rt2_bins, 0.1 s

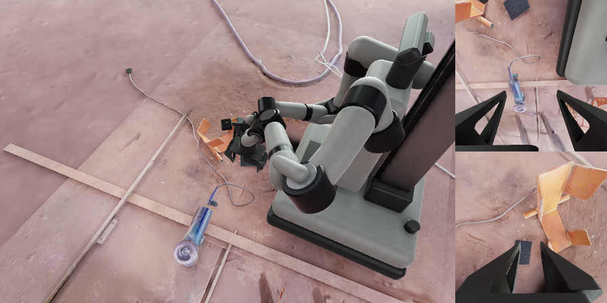R 440 -19 141, 41 13 -90, 53 -84 12, 35. L 316 176 285, 3 0 -100, -100 1 -3, 89. Camera 100 756 1145, 27 -55 -79, -90 -44 0

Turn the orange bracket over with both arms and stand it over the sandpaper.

0 138 132 139 124 124 133 153 128 128 128 128 128 128 1
